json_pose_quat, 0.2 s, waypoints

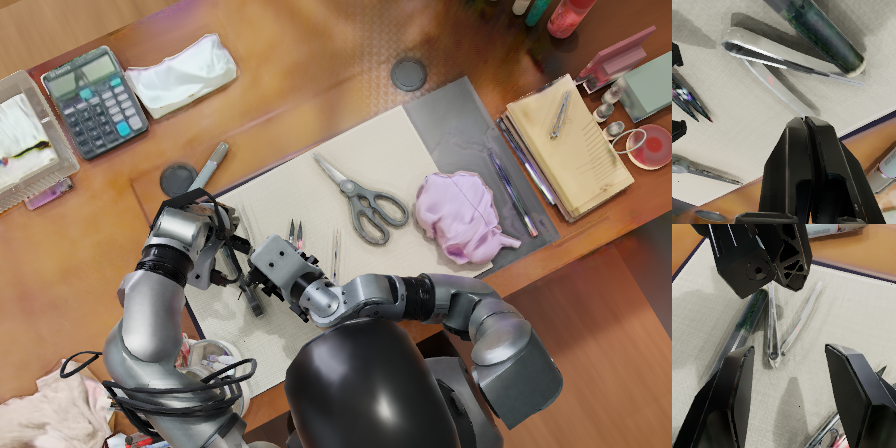R 273 58 52, 75 34 -56, 39 -92 -4, 37. L 336 82 40, 14 -26 -96, 73 68 -8, 0. Camera 107 15 944, 18 -8 -98, -42 -91 0
{"right": {"position": [0.273, 0.058, 0.052], "rotation": [0.109, -0.868, -0.165, -0.455], "gripper": 0.037}, "left": {"position": [0.336, 0.082, 0.040], "rotation": [0.116, 0.387, 0.910, -0.094], "gripper": 0.000}}

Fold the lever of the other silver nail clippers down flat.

{"right": {"position": [0.268, 0.060, 0.051], "rotation": [0.092, -0.863, -0.165, -0.469], "gripper": 0.038}, "left": {"position": [0.336, 0.084, 0.037], "rotation": [0.113, 0.403, 0.906, -0.069]}}
